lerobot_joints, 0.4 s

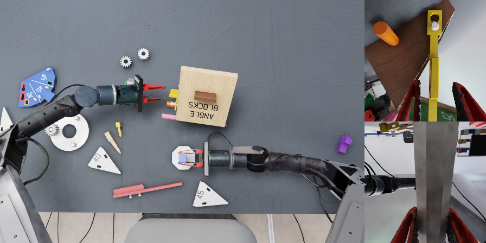R joints -10 139 -67 -84 16 -147, 267 9 109, 3 100 0, -100 3 1, 24. L joints -14 141 -91 -48 27 -63, 475 76 109, 13 -90 -42, 83 -13 55, 32. Camera 279 0 995, 11 1 -99, -2 -100 -1
{"right_j1.pos": -9.6, "right_j2.pos": 138.8, "right_j3.pos": -66.9, "right_j4.pos": -84.2, "right_j5.pos": 16.3, "right_j6.pos": -147.4, "right_grip.pos": 24, "left_j1.pos": -14.4, "left_j2.pos": 140.8, "left_j3.pos": -90.6, "left_j4.pos": -47.5, "left_j5.pos": 26.5, "left_j6.pos": -62.9, "left_grip.pos": 32}

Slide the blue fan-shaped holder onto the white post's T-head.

{"right_j1.pos": -10.3, "right_j2.pos": 139.1, "right_j3.pos": -67.8, "right_j4.pos": -83.9, "right_j5.pos": 17.1, "right_j6.pos": -148.3, "right_grip.pos": 0, "left_j1.pos": -14.4, "left_j2.pos": 140.8, "left_j3.pos": -90.6, "left_j4.pos": -47.5, "left_j5.pos": 26.5, "left_j6.pos": -62.9, "left_grip.pos": 32}
